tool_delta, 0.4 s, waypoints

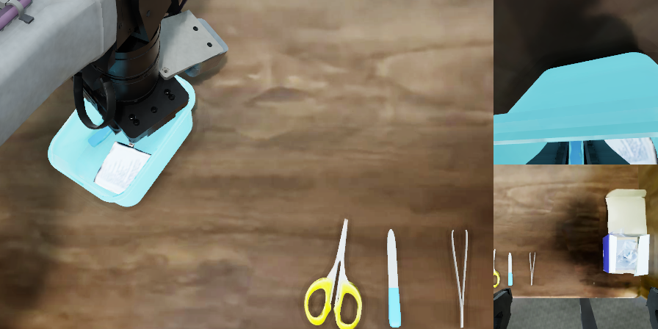R 261 391 121, 3 89 46, 100 -2 -3, 90. L -170 665 271, -21 98 1, 63 14 -76, 9. Camera 700, -8 95 31, 100 8 0

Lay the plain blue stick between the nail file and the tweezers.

R500500500 L479489403501501500495
